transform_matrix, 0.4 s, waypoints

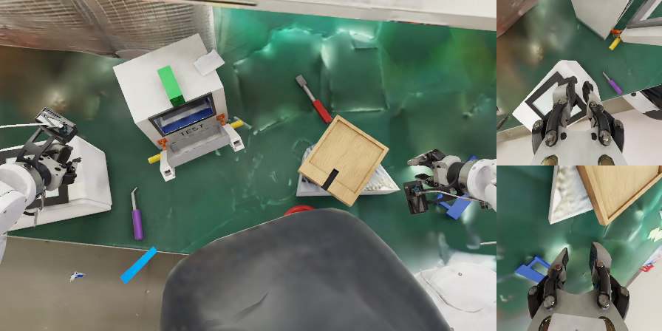R 208 -457 150, 41 21 -89, 91 3 42, 39. L 480 293 248, 41 -26 -88, -76 -64 -16, 10. Camera 179 -8 1038, 19 -7 -98, -34 -94 0
right matrix: -0.111 0.907 0.406 0.208 0.977 0.025 0.210 -0.457 0.180 0.420 -0.889 0.150; gripper: 0.039
left matrix: 0.514 -0.756 0.405 0.480 -0.726 -0.635 -0.263 0.293 0.456 -0.159 -0.875 0.248; gripper: 0.010

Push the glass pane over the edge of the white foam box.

right matrix: -0.177 0.930 0.323 0.174 0.984 0.158 0.085 -0.496 0.028 0.333 -0.943 0.127; gripper: 0.040
left matrix: 0.661 -0.664 0.350 0.506 -0.639 -0.743 -0.200 0.353 0.392 -0.091 -0.915 0.248; gripper: 0.009
